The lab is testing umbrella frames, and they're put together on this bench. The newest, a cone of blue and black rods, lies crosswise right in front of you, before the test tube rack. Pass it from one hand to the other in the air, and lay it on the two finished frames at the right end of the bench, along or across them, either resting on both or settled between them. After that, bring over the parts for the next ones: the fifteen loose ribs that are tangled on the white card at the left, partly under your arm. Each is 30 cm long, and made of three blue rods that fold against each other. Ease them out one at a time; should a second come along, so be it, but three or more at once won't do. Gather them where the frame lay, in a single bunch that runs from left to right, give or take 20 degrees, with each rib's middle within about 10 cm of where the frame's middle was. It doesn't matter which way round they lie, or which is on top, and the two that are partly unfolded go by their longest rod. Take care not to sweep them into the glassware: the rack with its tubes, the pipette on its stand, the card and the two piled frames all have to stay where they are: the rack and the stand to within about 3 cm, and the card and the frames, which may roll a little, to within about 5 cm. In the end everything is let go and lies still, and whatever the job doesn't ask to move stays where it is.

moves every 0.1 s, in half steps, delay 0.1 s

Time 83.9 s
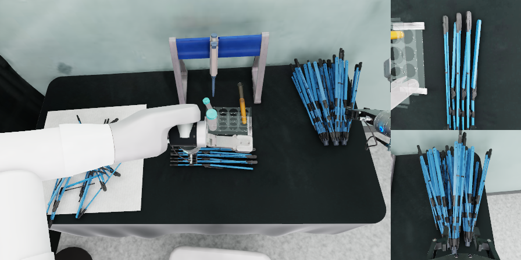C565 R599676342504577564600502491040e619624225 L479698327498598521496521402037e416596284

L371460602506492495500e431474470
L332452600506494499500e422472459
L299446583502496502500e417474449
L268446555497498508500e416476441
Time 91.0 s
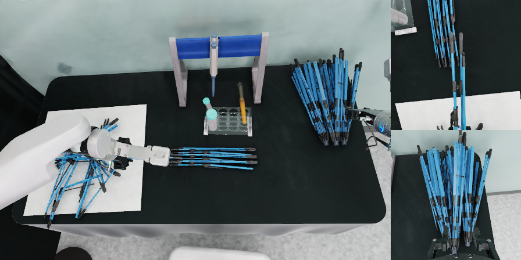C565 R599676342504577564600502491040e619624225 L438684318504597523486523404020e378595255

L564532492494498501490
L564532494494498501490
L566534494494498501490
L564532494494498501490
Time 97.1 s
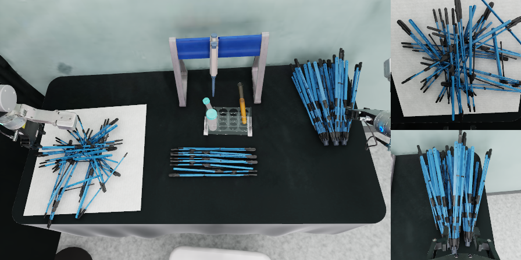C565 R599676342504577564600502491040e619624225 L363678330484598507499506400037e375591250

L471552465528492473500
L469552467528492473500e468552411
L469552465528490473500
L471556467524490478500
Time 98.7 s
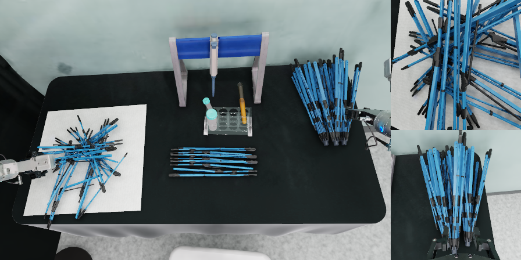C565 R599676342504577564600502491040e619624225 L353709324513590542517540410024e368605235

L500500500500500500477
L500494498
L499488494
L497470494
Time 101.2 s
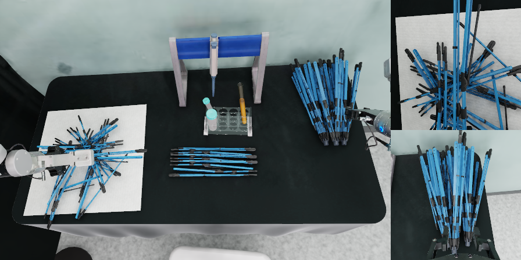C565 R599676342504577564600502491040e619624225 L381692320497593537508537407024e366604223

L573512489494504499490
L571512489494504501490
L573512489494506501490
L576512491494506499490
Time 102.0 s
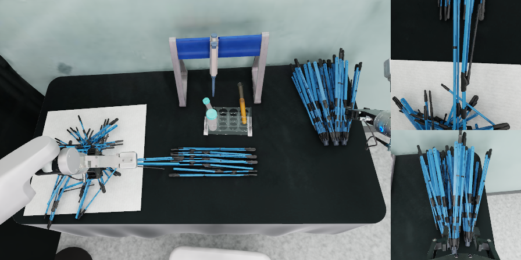C565 R599676342504577564600502491040e619624225 L410695316498596529504529405024e369602237

L572512491496506500490
L573512489494506501490
L573510489494506501490
L573510489494506499490
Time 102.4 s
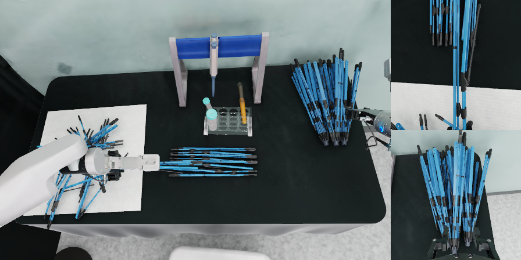C565 R599676342504577564600502491040e619624225 L424697314499596526502526404024e373602247

L574512491494504499490
L572512491
L574510491496504500490
L575512489496506500490
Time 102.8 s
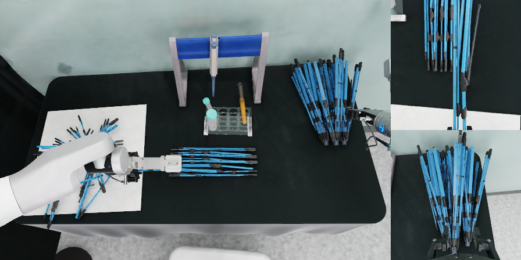C565 R599676342504577564600502491040e619624225 L439699313500597523500523403024e379603258

L572512491
L571516489496502500490
L573520489e551514550
L566518492e546512542
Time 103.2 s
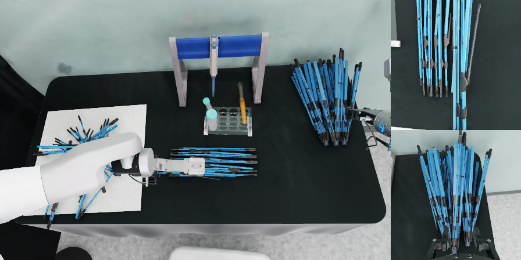C565 R599676342504577564600502491040e619624225 L455702311500598521499521402024e388607268

L555530491
L555544491
L543542488
L521536492
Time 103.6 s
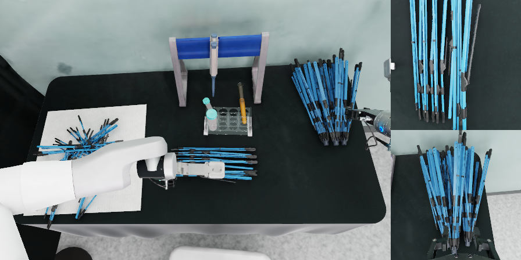C565 R599676342504577564600502491040e619624225 L464707310500598521498521402024e395611274

L506536497e515504511
L502530498e513496509
L498518500
L500508500500502500514
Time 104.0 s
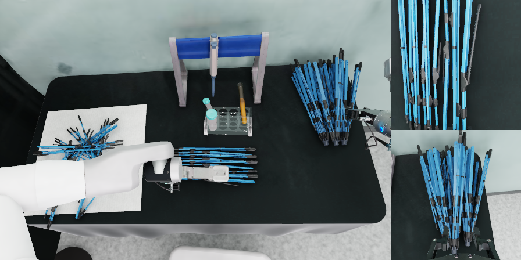C565 R599676342504577564600502491040e619624225 L466713310500598521498521402024e399613276

L502506498500502500510
L500504498500500500508
hold
hold
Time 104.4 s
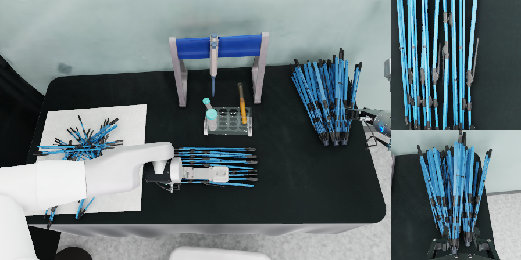C565 R599676342504577564600502491040e619624225 L466714310500598521498521402033e399614276

hold
L500486500
L500470500
L502432504500500500505
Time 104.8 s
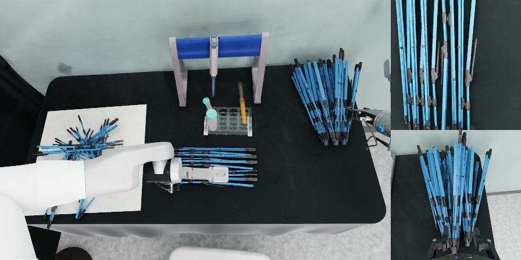C565 R599676342504577564600502491040e619624225 L466712309500598520498520402033e398612276

L502406502500500500505e492426501
L503434510e496444500
L497476512
hold
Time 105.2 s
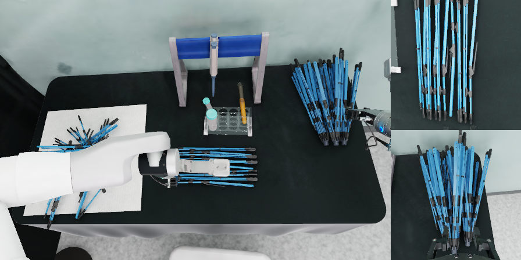C565 R599676342504577564600502491040e619624225 L466700309500598520498520402037e397603276

hold
hold
L495498507e496496498
L484498526502498498500e491490495
L465496553502496496500e485482489
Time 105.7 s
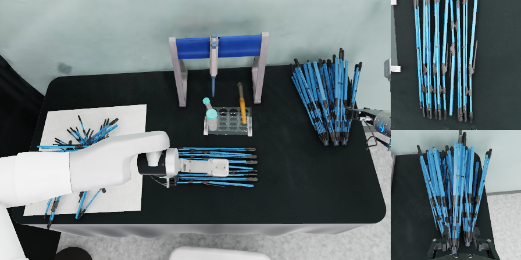C565 R599676342504577564600502491040e619624225 L466699310500598520498520402037e397602275

L439492576502494496500e478474484
L412484594504492498500e474468478
L385474601502494500500e471466472
L356464596500498504500e467464467
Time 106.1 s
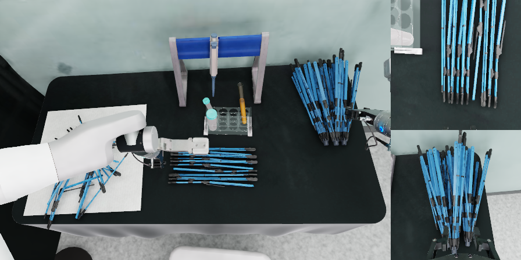C565 R599676342504577564600502491040e619624225 L453698325503598521500521402037e392597272

L329454586499498508500e466464463
L309448564497498512500e466466461
L293442539493498515500e466470459
L288440511488498517500e470476459
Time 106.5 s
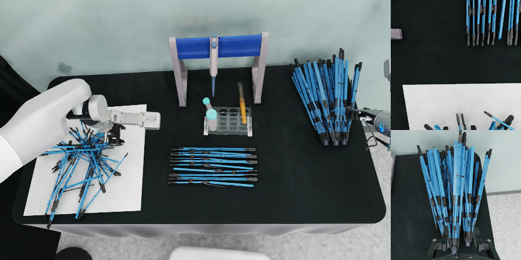C565 R599676342504577564600502491040e619624225 L418689339497598517497517401037e386591265

L294440489486496519500e472480460
L316444469486496519500e477484464
L346452460485496515500e481488470
L384462464487496511500e486494479
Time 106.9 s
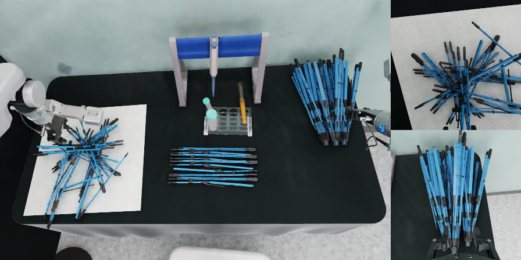C565 R599676342504577564600502491040e619624225 L378678335484599505496505400037e381587257

L430476478493496507500e493498487
L475490492e497498494
L494498499
hold
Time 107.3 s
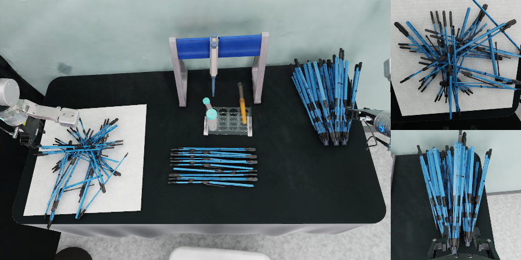C565 R599676342504577564600502491040e619624225 L366674331480598500498500400037e379586255

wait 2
L516520503501498492500
L533542505500498482500
L536554503498498480500
L537554505498496480500e499540512
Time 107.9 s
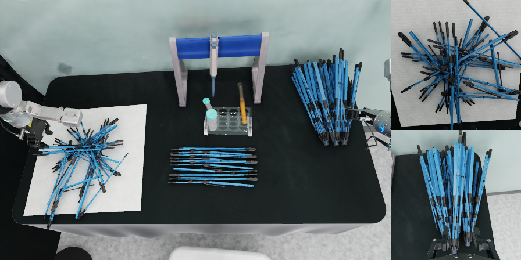C565 R599676342504577564600502491040e619624225 L370679332488599500499500400037e379589256

L535554505498496482500e499542510
L530558501499496484500
L522560500499498488500
L518562500499498492500
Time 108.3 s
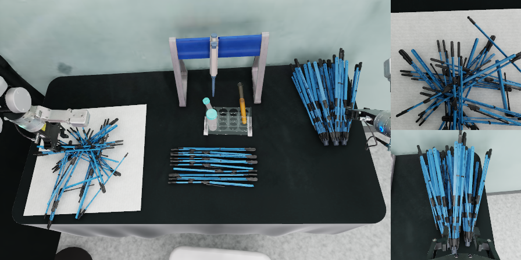C565 R599676342504577564600502491040e619624225 L377690333501600500501500400037e380595258

L508556499
L504548498
L502534498
L502526498
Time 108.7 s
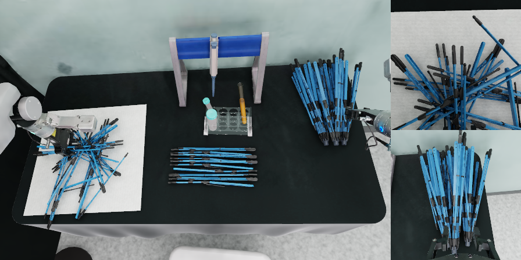C565 R599676342504577564600502491040e619624225 L379700333503600500502500400037e382599261

L502514500500502500462
L502506500500502500462
L502502502500500500476
L502502500500500500481
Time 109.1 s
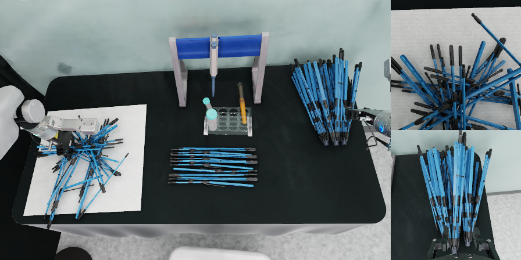C565 R599676342504577564600502491040e619624225 L379702333503600500502500400020e382600262

L502502502500500500481
L502500500500500500481
L500494500
L500486500
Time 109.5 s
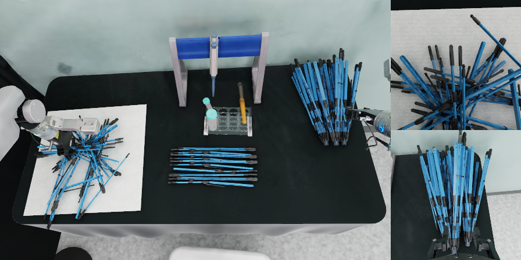C565 R599676342504577564600502491040e619624225 L379702333503600500502500400020e382600262

L498470500
L498456500
L504448502
L512446501500500502490
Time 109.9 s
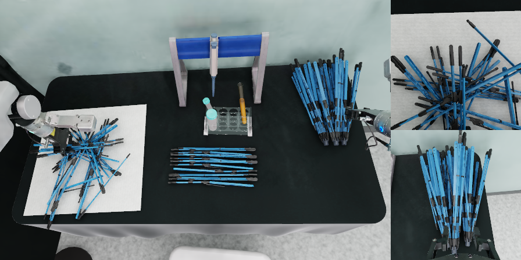C565 R599676342504577564600502491040e619624225 L379695332503600499502499400020e381597260

L530444499
L542444498502500504490
L560444495
L576444491
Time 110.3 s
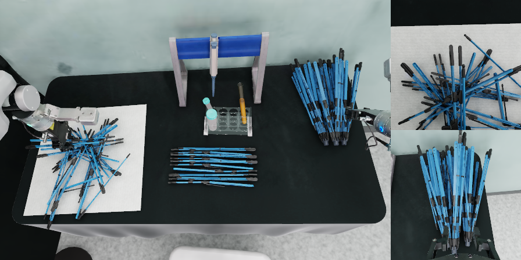C565 R599676342504577564600502491040e619624225 L387684331500600500502500400020e379593257

L548464496
L516486501
hold
hold
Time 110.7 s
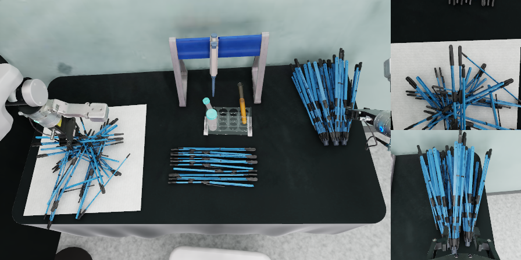C565 R599676342504577564600502491040e619624225 L394679331501600500502500400020e379590256

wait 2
L528504497
L558510497500502500490
L572512497
L572514495502504500490
L574516495
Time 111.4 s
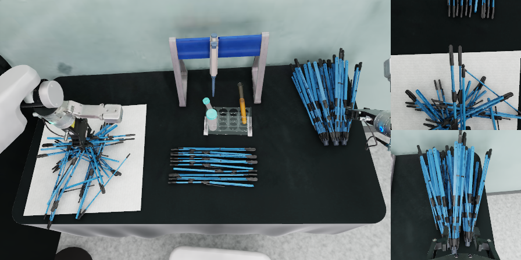C565 R599676342504577564600502491040e619624225 L404681330501600501502501400020e381590258

L574514495502504498490
L572514495
L574514495502504500490
L574514495
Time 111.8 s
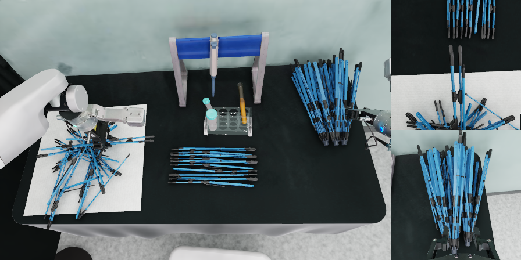C565 R599676342504577564600502491040e619624225 L418684330501600503500503400020e384590262

L574514493500504498490
L574516493502504498490
L572516495
L572516493
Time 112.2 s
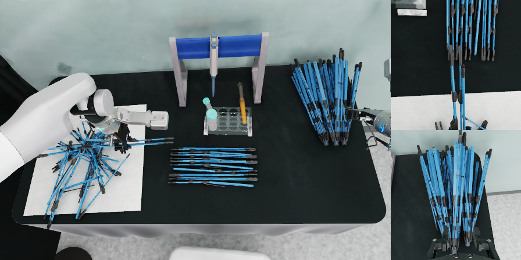C565 R599676342504577564600502491040e619624225 L433686329502600504499504400020e388591267

L574516495500504500490
L572516493502506498490
L572518493
L572520493e543506532
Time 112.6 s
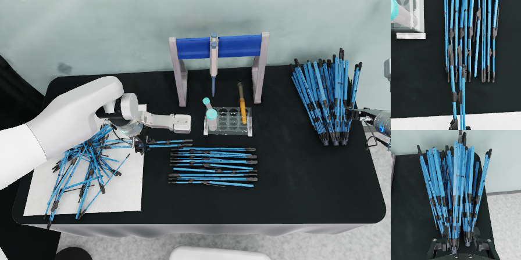C565 R599676342504577564600502491040e619624225 L447689329503600505497506400020e395593273

L572520493e545508532
L568518496
L572520495
L572520495502504500490
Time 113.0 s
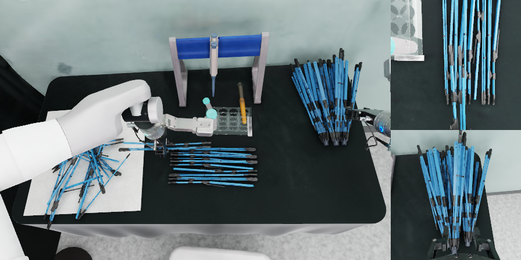C565 R599676342504577564600502491040e619624225 L461693328503600505497506400020e403595278

L572522493
L574522493
L572522495
L570524496
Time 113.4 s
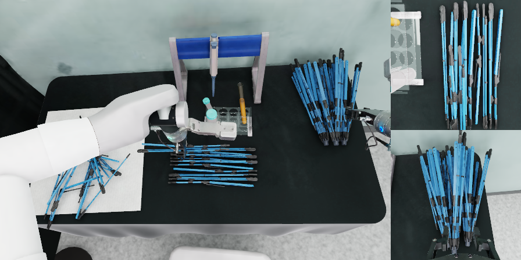C565 R599676342504577564600502491040e619624225 L475697327503600507495507400020e413599283

L570528494
L566526494
L562534494
L560544495500502498490
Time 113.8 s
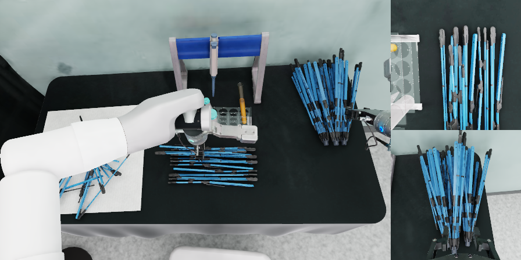C565 R599676342504577564600502491040e619624225 L488702327503600507495507400020e423604287

L553544491
L532538493e534518503
L512536497e522512502
L498528500
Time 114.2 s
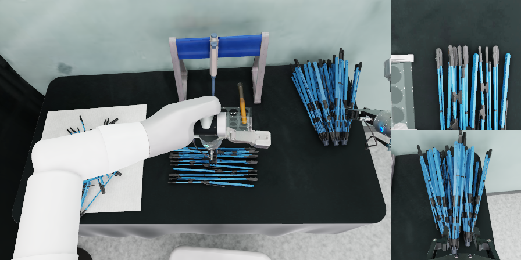C565 R599676342504577564600502491040e619624225 L496710326504600506495507400019e431609288

L500522498
L504512498500500500514
L502506498500500500510
L502502500500500500508
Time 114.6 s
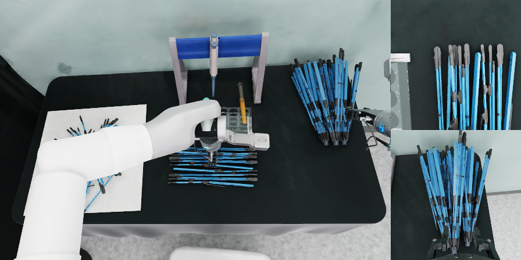C565 R599676342504577564600502491040e619624225 L496713326503600507495507400024e432611288

hold
hold
hold
L502486498
L502468500
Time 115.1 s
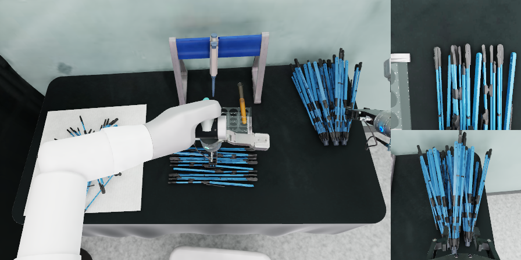C565 R599676342504577564600502491040e619624225 L496713326503600507495507400028e432610288

L492436499500500498509
L482416496502500500509
L461430492502500500506
L450454482
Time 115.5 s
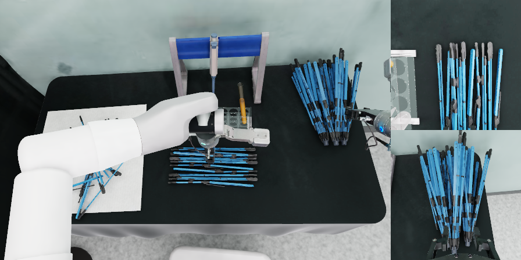C565 R599676342504577564600502491040e619624225 L493701324503600506494507400036e427603287

L446470481e451458486
L456480484e461462488
L461484490
L469490489
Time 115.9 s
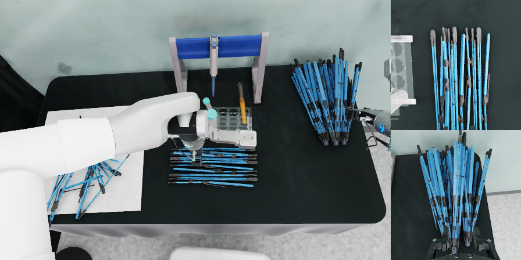C565 R599676342504577564600502491040e619624225 L484696320504600506494507400037e418596285

L475492492
L479492494
L484494495
L486494497e493480495
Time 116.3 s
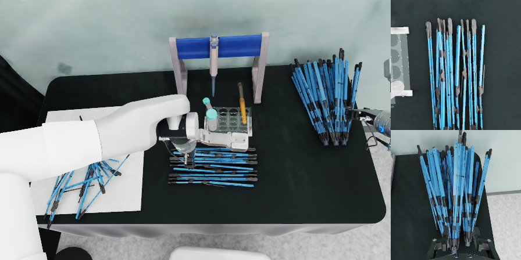C565 R599676342504577564600502491040e619624225 L480694318504600506494506400037e413594283

L486494497e495476494
L484494497
L486496495
L492496499
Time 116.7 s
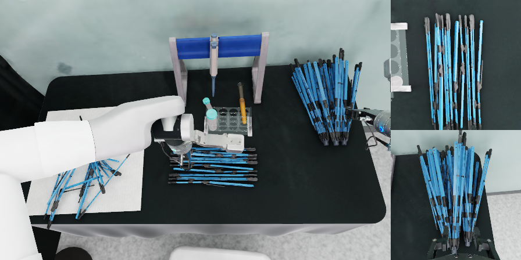C565 R599676342504577564600502491040e619624225 L477694317503600506494506400037e412591282

L498496502
hold
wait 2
L497498506e494500499
L488494523504502496500e485498493
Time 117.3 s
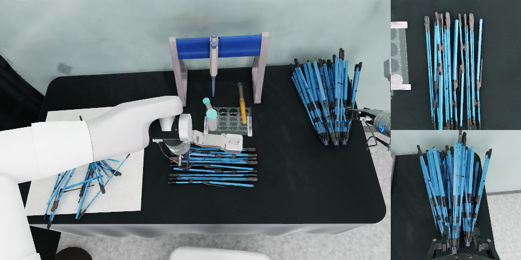C565 R599676342504577564600502491040e619624225 L476693318503600506494507400037e411591282

L474486545509504491500e473494486
L452478563511506493500e460490480
L433470574513510493500e453490474
L413466578516512495500e445490467
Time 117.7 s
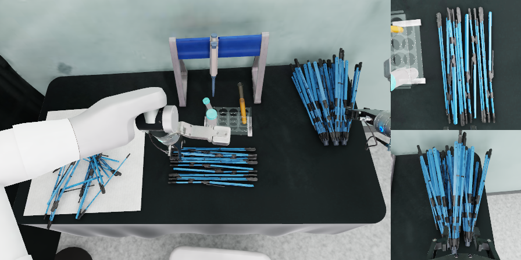C565 R599676342504577564600502491040e619624225 L470690327509599512489513402037e405590279

L390462572514514499500e440490459
L369462562512518503500e438492453
L346466550511520509500e437494448
L328470530507518515500e439498443
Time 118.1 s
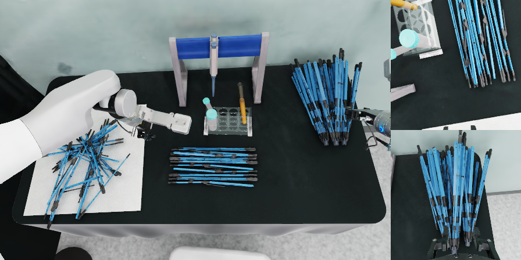C565 R599676342504577564600502491040e619624225 L446683341511597520473523406037e393588270

L318476511502518520500e442502441
L316482491496516522500e447506443
L317486475494514523500e453508442
L330490463492512523500e459510446
